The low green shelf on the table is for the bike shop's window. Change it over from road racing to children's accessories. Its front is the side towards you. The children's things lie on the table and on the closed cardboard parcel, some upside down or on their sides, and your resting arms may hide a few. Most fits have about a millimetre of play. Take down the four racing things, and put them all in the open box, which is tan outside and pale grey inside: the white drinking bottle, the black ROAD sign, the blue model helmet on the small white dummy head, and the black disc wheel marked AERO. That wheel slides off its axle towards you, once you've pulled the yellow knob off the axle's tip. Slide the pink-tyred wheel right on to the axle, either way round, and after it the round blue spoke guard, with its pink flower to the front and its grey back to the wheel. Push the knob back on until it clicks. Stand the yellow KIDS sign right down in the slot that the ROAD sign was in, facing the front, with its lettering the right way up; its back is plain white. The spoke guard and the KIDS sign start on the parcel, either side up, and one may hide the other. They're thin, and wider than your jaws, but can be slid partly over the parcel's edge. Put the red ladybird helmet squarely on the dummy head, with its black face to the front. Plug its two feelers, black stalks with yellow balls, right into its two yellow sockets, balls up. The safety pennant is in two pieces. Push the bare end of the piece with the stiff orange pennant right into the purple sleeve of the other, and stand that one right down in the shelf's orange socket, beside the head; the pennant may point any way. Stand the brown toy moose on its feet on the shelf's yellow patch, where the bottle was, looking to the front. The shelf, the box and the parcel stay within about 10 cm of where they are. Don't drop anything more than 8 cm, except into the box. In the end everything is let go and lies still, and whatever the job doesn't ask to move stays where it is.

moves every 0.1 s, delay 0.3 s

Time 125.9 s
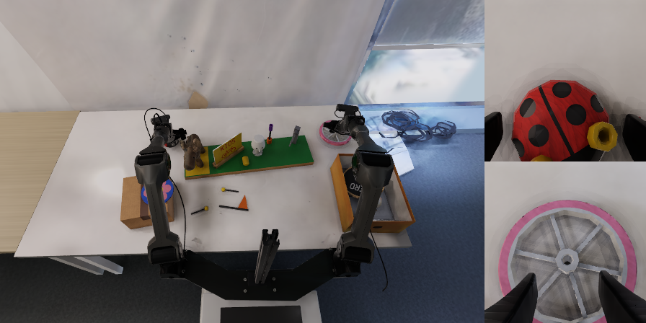C557 R608725441513581557598499479049 L410741439483587547595501532097

L499504499
L499504499
L499503499
L499503499
L499502499
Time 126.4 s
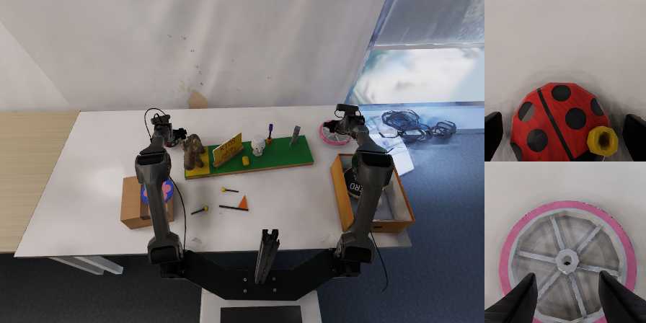C557 R608725441513581557598499479049 L410741439483586547595501532097

hold
hold
hold
hold
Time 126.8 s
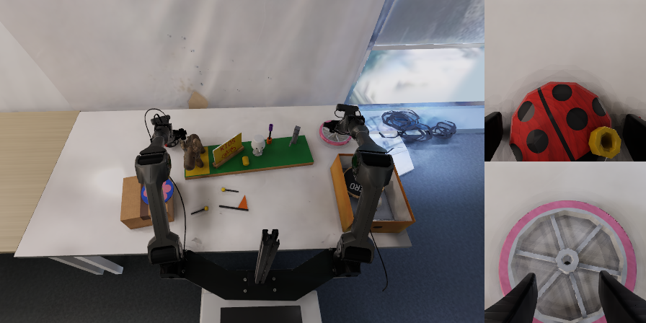C557 R608725441513581557598499479049 L410742439483587547595501532097

L500500500500501500460
L500500500500501500460
L500500500500501500460
L501500500500501500460
L501500500500500500460
L501500499500500500460
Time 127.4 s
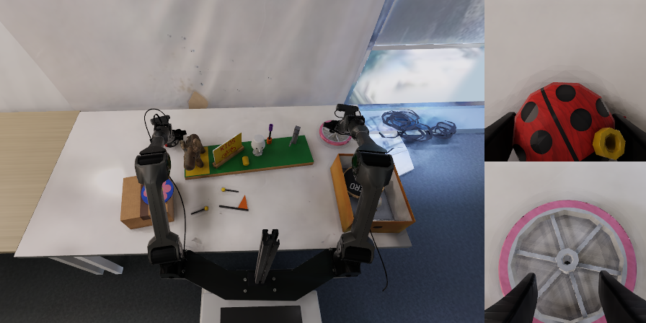C557 R608725441513581557598499479049 L410742439483586547595501532074

L501488499
L501477499
L511463500500502499490
L521451502501503499490
L542445505501507498490
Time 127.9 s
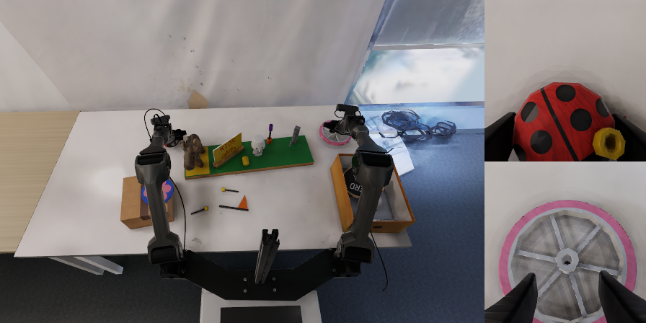C557 R608725441513581557598499479049 L410741439483587546595502532074

L563446506501511498490
L578452504500514498490
L583457501500515498490
L584462496500515498490
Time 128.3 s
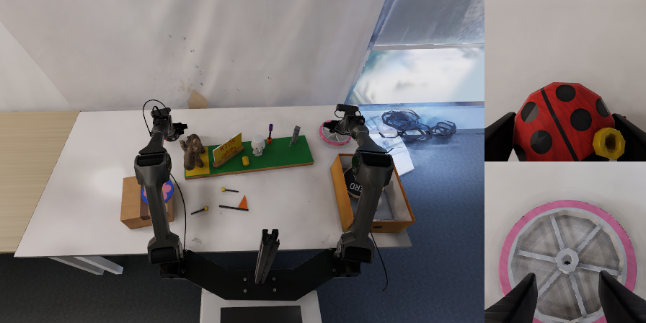C557 R608725441513581557598499479049 L419726440486587547596501527074

L583465493500515498490
L583467490500515498490
L582467487500515498490
L582468482500515498490
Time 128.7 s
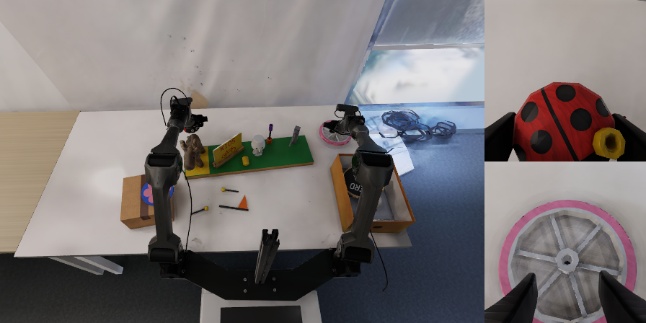C557 R608725441513581557598499479049 L449714441497587549600500507074

L581470479500515498490
L580473474500515499490
L579476470500515500490
L575483466500515501490
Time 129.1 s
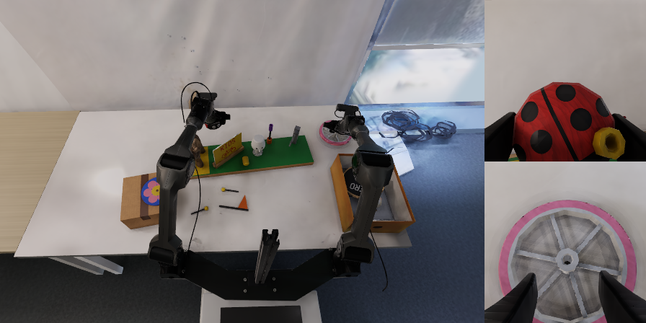C557 R608725441513581557598499479049 L472707437505587549600499492074

L570488464500514501490
L559494467500511501490
L549497471501509501490
L537502477501506501490
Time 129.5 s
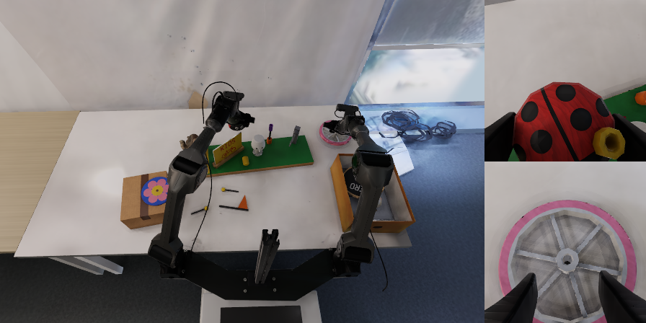C557 R608725441513581557598499479049 L501701426515587546596498472074

L528507481501505501490
L517510489
L509510495
L504506499
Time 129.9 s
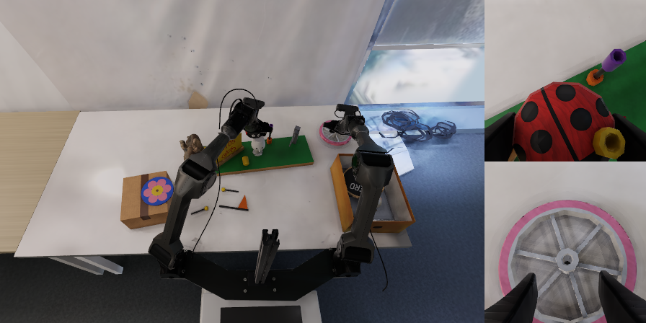C557 R608725441513581557598499479049 L514704418518588544593500463074

L502502500
L502497499
L502493499
L502491499
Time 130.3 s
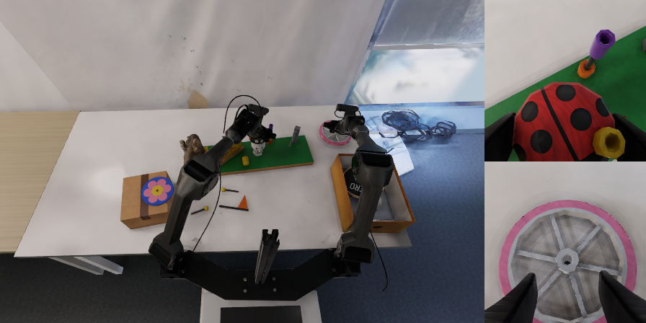C557 R608725441513581557598499479049 L515709418517588544593500463074

L502491499
L502492499
L502492499
L502494499
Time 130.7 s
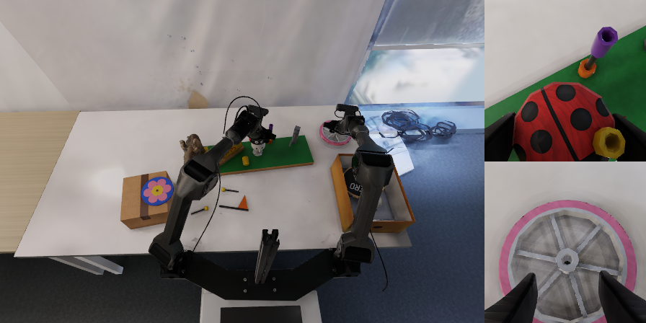C557 R608725441513581557598499479049 L515709418518588544593500463074

L502496499
hold
hold
hold
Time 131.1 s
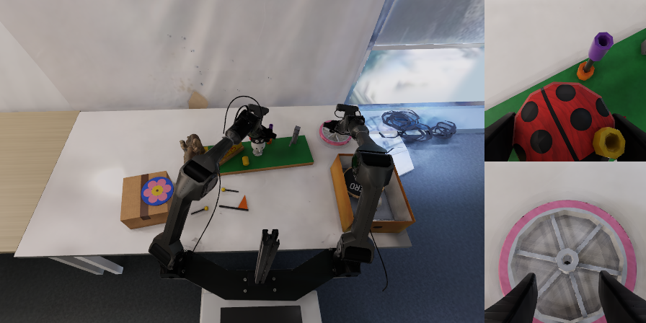C557 R608725441513581557598499479049 L515707417518587546593500463074

hold
L500503500
L500506500499500501490
L500508500
L500508500
L500508500498500501490
L500509500
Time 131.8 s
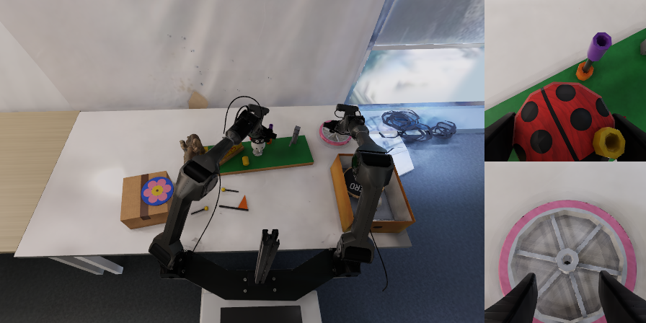C557 R608725441513581557598499479049 L515708417518587546593500463074

L500509500
L500508500
L500508500
L500509500
L500510500498500501490
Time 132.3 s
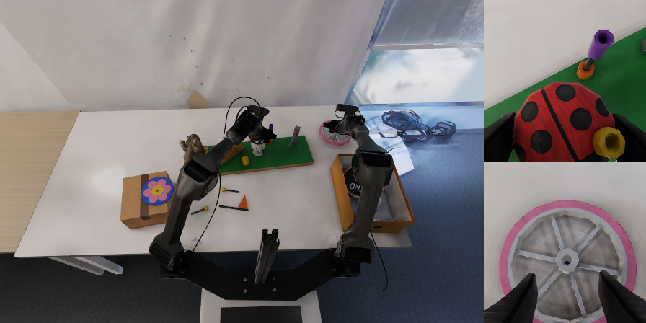C557 R608725441513581557598499479049 L515709417517587545593500463074

L501513500497500501490
L501515500497500502490
L501512500
L501510500
L500510500
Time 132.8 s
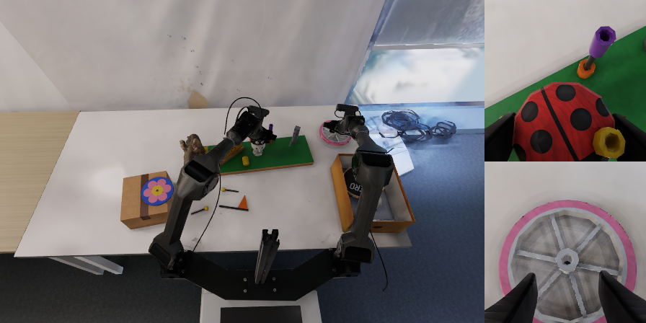C557 R608725441513581557598499479049 L515711417517588544593501463074

L500512500
L500511500
L500513500
L500514500500499499490
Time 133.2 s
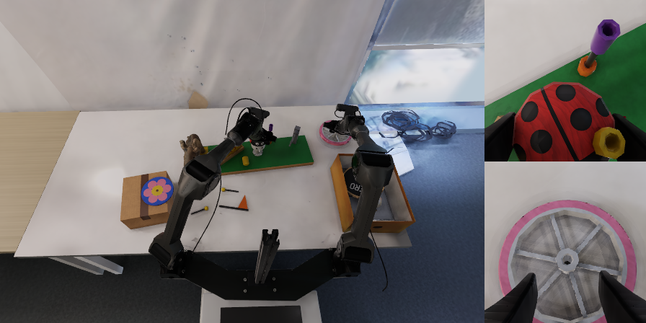C557 R608725441513581557598499479049 L515713417516588544593501463074

L500515501
L500511501
L500504501
L500503501
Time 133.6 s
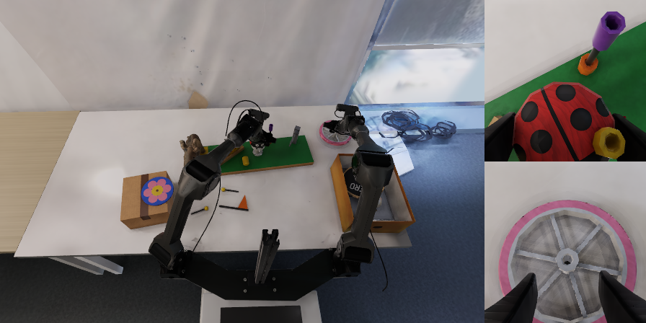C557 R608725441513581557598499479049 L515716417517589543593500464074

L499503500
L499503500
L499503500
L499503500
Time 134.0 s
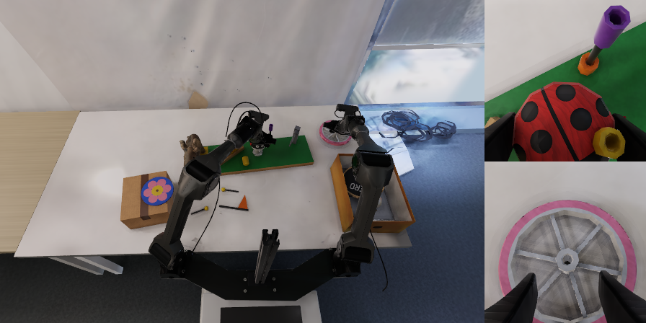C557 R608725441513581557598499479049 L516717418517588544593500464074

L499502500
L499502500
L499502500
L499502500
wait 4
R502507505 L500501500500500500518
R503513510 L500501500500500500518
R504518514 L498493496500500500514
R504522515 L497483493
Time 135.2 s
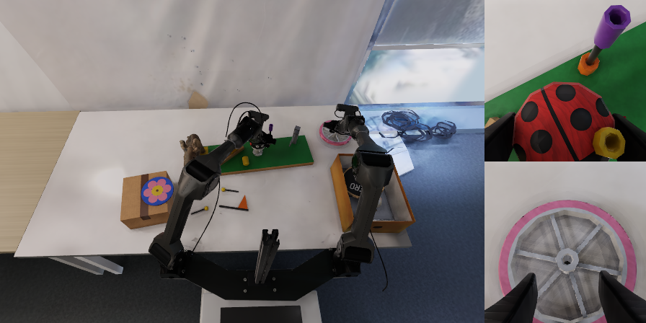C557 R608725441513581557598499479049 L516717418517588544593500464076

R504519513 L496476491
R504515512 L496471490
R503510510 L497475490
R503508508 L498480490
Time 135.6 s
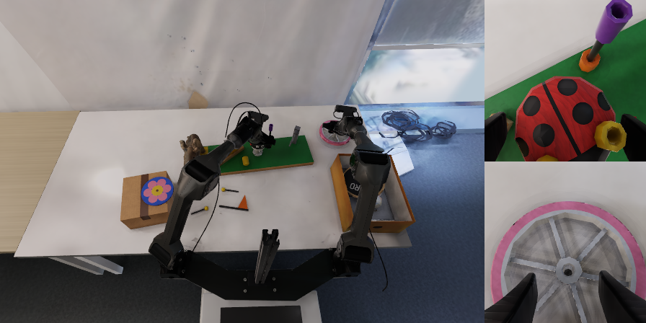C557 R609732445513582556598499479049 L514713416517588544593500464090

R503505506 L500485492
R502504504 L501488492
R502503503 L501491494
R502502503 L502492496
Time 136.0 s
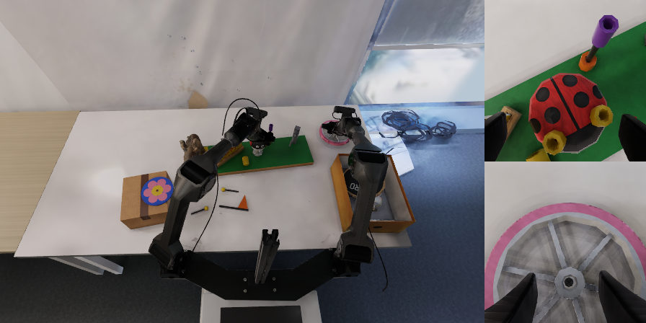C557 R609734447513582556598499479049 L513708414517588544593500464090

R502502503 L502493497
R502502502 L502494497
R502502501 L502494497
R502502501 L502494497
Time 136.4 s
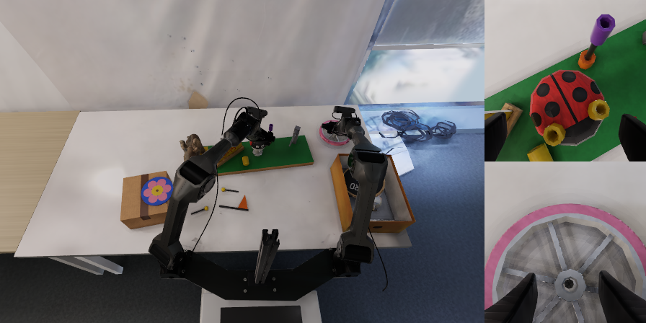C557 R609734447513581557598499479049 L513708414517588544593500464090

L502494498
L502496499
L501497500
L501498500
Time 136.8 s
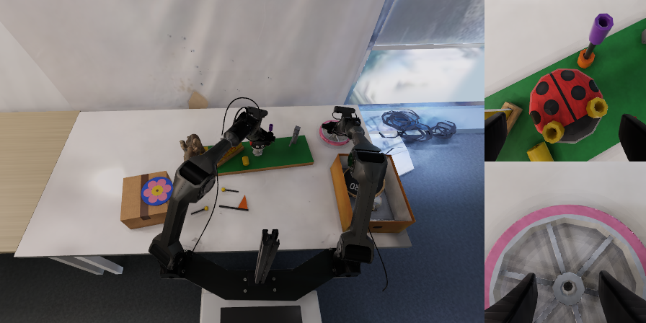C557 R610735448513581556598499479049 L513707413517588544593500464090

hold
hold
hold
hold
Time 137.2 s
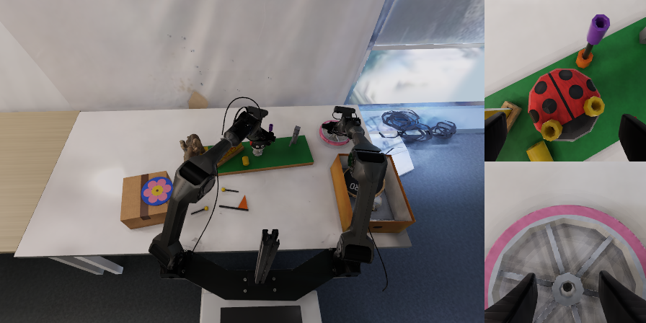C557 R610734448513581557598499479049 L514706413517588544593500464090

R500499500499499500460 L493497497499500499500
R499500500499499500460 L485494493
R499488499499499500465 L470490483498499498500
R499478497499500500478 L459487476497499496500
R491467491497496495478 L448484469498498494500
R484457486495491490478 L442480464499498493500
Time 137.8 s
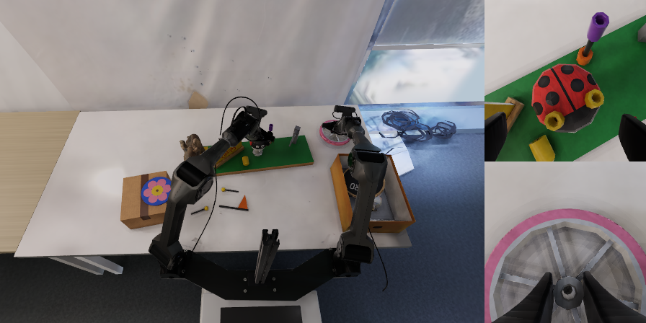C557 R610734448513582556598499479023 L508703408517589543593499464090

R472456476491484482490 L439480461501497492500
R461461467488479476490 L439480460502497492500
R455469460486476472490 L439482459504496493500
R456476457484475470490 L439482458505495494500
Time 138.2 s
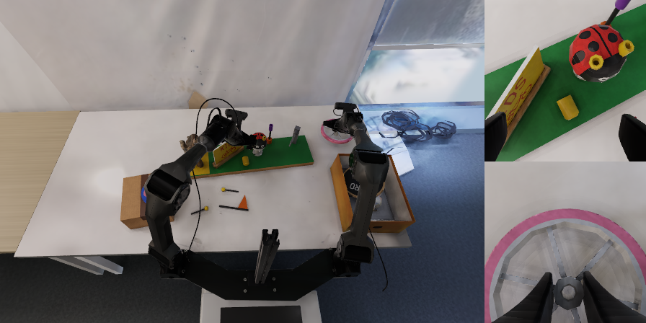C557 R605722443517584552599487490023 L488694395522587543594492467090

R459478456484474470490 L440483458506493495500
R461478455485474470490 L440484457507492495500
R462477455485474470490 L440486456509490497500
R463477455486474470490 L440487454509489499500
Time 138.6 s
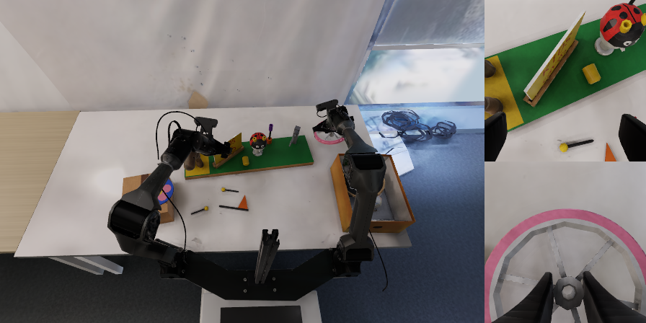C557 R589714430529584546588458523023 L467686381525582551596488473090

R465478455486474470490 L443489455509487501500
R466479455487474471490 L447490456509485502500
R466478456488473471490 L456493462508485503500
R466477458489472471490 L462495466507485504500
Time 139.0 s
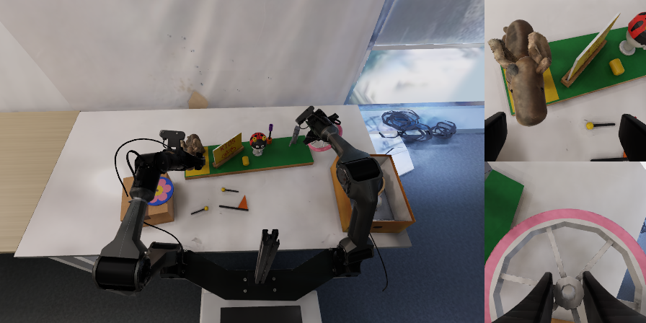C557 R578708418539580544563441551023 L448680367518576563598490484090

R464476461493470473490 L470497473506486504500
R464477463495468475490 L475498478505487503500
R460482469498467476490 L483499484503490502500
R457486474499467475490 L487501488502492502500
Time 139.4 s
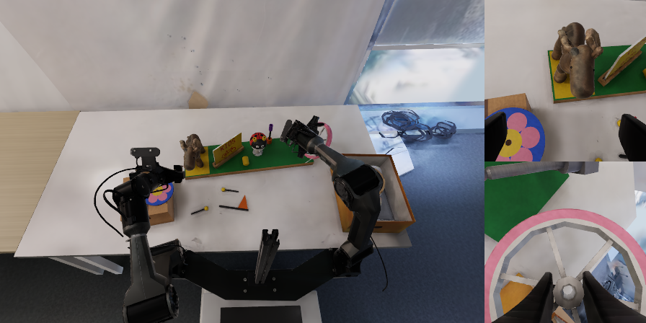C557 R562700404546572552517435574023 L433675354499567574600497504090

R461502482498468475490 L491502491501494501500
R466516489497468474490 L493503493501495500500
R473528494495468474490 L496504497
R476535497495468474490 L499505500
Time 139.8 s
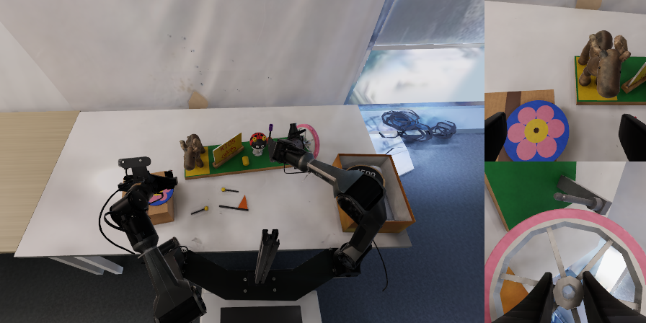C557 R547699396539563567471439574023 L428673349488564576599501515090

R482538497494468474490 L501505501
R486537495495469475490 L501505501
R493531498496473478490 L501505501
R499524502497477481490 L501504501
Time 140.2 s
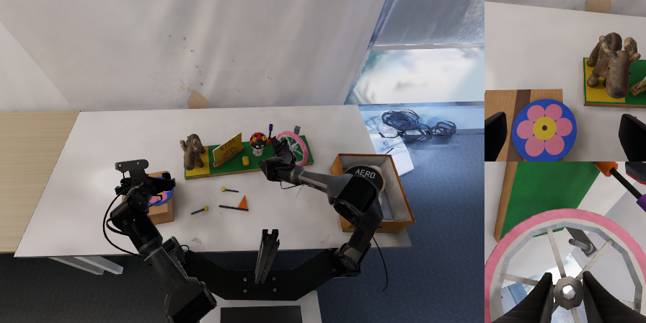C557 R540708394530558575436454562023 L427673348486563576599502516090

R503514507498485487490 L500503501
R508507512500492492490 L500502501
R509503511500497495490
R509502509500499496490
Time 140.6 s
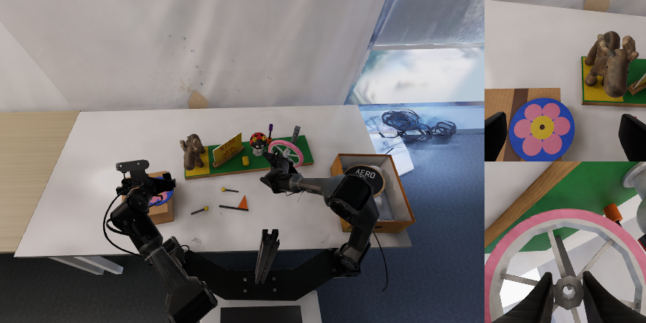C557 R538717394520557580415470543023 L428674348487564576599500516090

R506502504500500497490
R504500502
R502499502
R502499501
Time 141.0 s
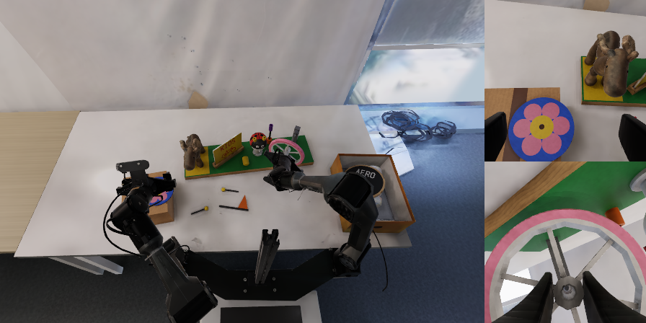C557 R541718397520557580413473541023 L428674348488564576599500516090

R502499501
R502498501
R502499501
R502499501
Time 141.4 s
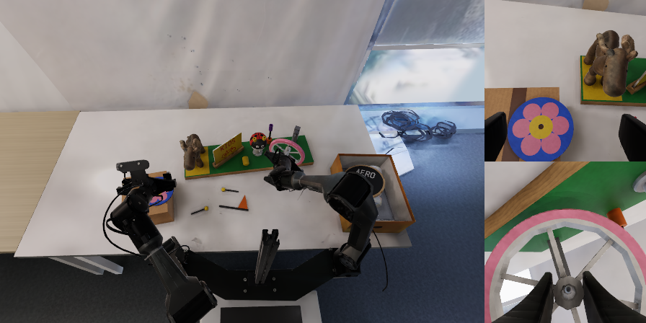C557 R541718398520557580413473541023 L428674349488564576599500516090

R502499501
R502499500
hold
hold
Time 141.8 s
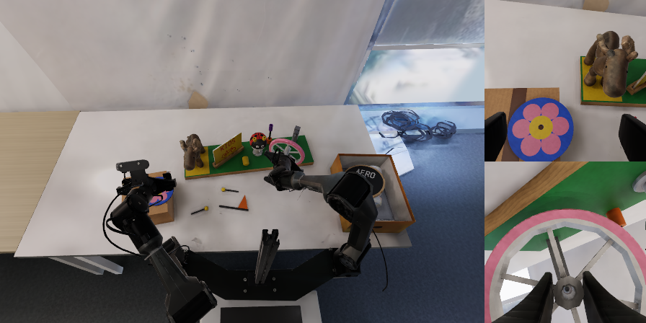C557 R541718398520557580412474541023 L428674349488564576599500516090

hold
hold
R501500502
R501501504500499499490
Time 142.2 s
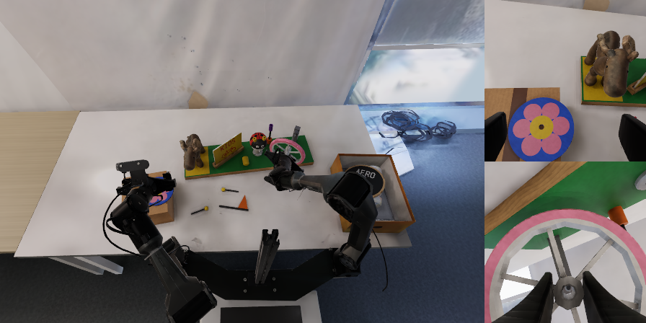C557 R541718398521556580412474541023 L427674349488564576599500516090

R502501505
R501501504
R500500504
R499500504
R499500504
R499501503
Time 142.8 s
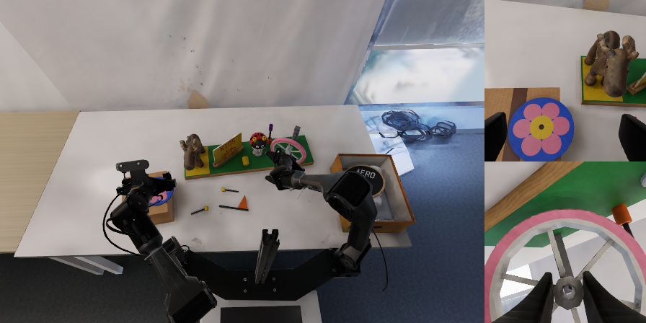C557 R542718399522556580412475541023 L427674349488564576599500516090

R500501504500499500490
R501500505
R502500507
R503500509500500499490
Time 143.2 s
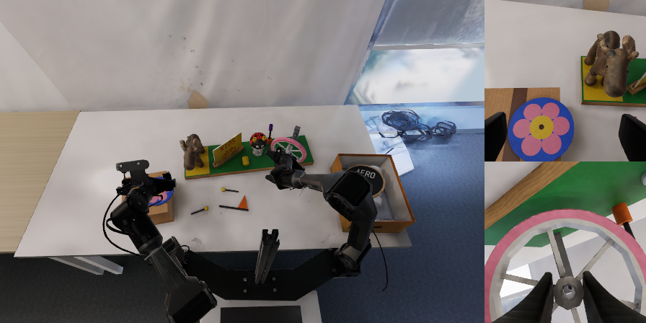C557 R542718400521556580412475540023 L427674349488564576599500516090

R504500510
R505500510
R505500509500499499490
R503500506
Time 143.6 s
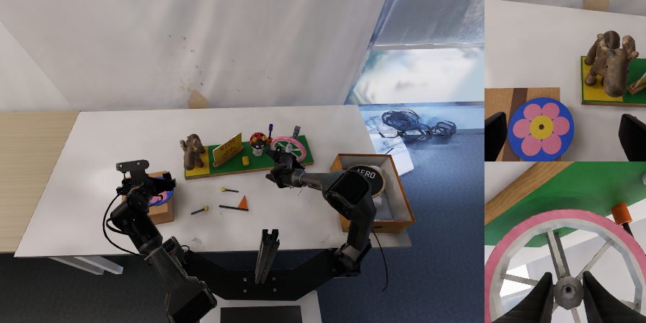C557 R543718402521556580411476540023 L427674349488564576599500516090

R503500507
R504500508
R504500509500500501490
R504500509
